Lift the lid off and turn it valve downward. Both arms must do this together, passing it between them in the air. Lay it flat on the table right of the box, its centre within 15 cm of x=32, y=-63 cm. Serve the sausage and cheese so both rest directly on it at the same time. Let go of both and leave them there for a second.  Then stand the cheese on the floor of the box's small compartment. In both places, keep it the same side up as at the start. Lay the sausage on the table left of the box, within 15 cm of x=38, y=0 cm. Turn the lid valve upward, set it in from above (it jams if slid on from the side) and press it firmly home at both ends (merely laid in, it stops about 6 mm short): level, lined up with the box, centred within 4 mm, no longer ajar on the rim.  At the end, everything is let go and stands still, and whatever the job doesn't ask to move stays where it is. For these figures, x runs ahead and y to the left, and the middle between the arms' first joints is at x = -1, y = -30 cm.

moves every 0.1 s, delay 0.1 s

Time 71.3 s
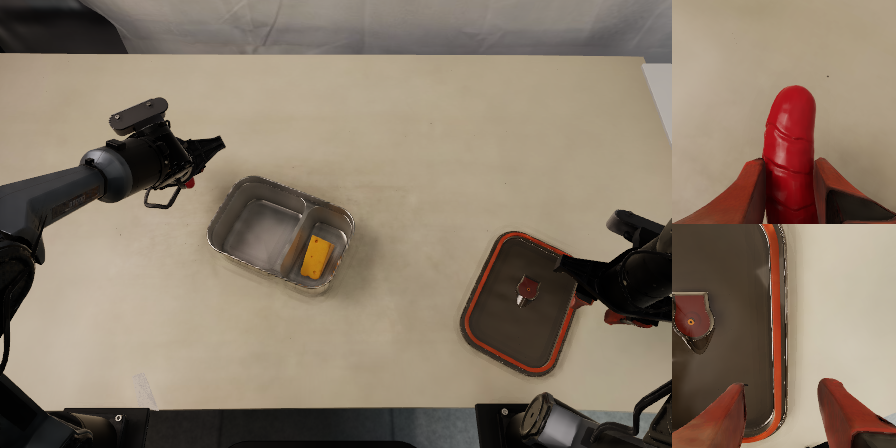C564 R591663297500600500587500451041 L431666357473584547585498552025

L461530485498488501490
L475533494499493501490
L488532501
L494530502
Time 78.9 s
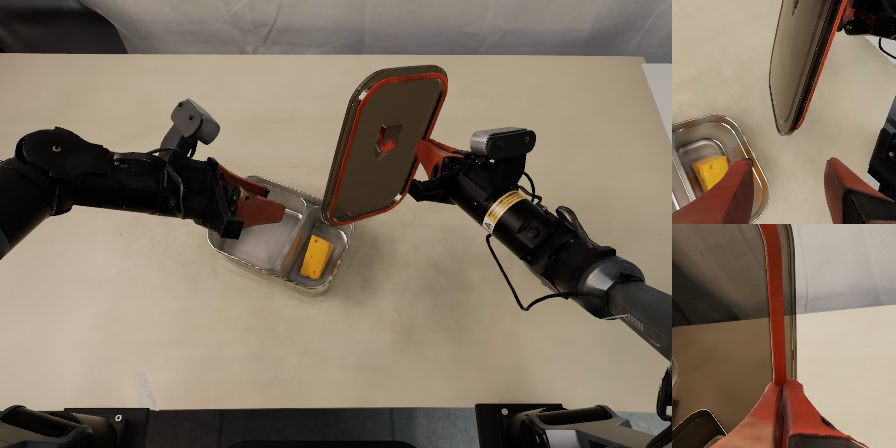C564 R528630344445523580580540544002 L483622318582554517545455423038

R487488494503494506499 L511451504523506485500
R493489497503497504499 L505468504514502491500
R495489498503498503499 L502479504509500494500
R495489499504498503499 L500485504505499496500
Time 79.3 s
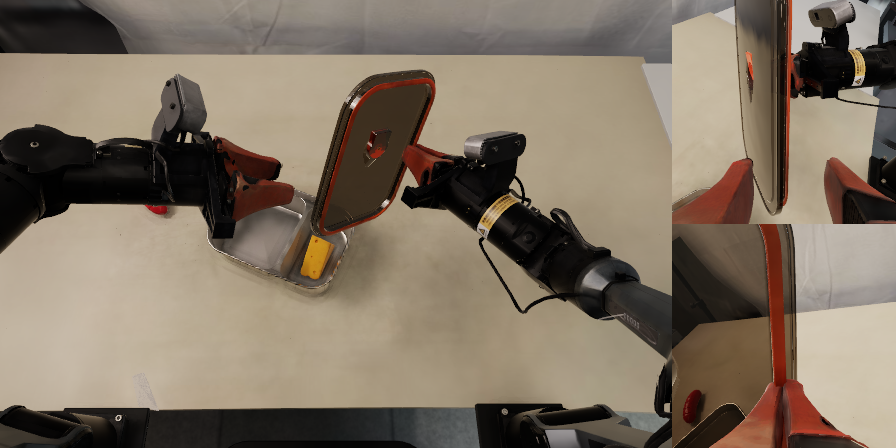C564 R525629342440521577576543548002 L487611318590539519533467412038

R496489499504498503499 L499487504504499497500
R497490499503498502499 L499488504503499498500
R498493500 L499489504503499498500
R499495500 L500490503503499498500
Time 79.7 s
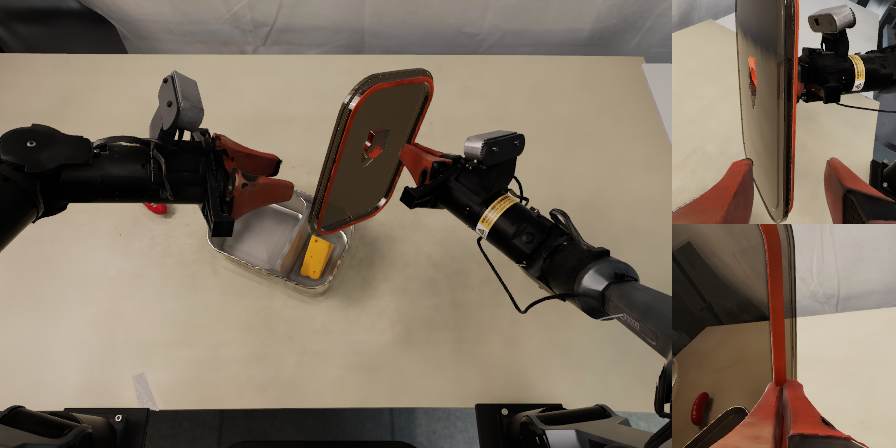C564 R524628341438519576575544550002 L487609319590537520533468411038

R499495500 L500493502
R500496501 L500496502
R500496501 L500498501
R500496500
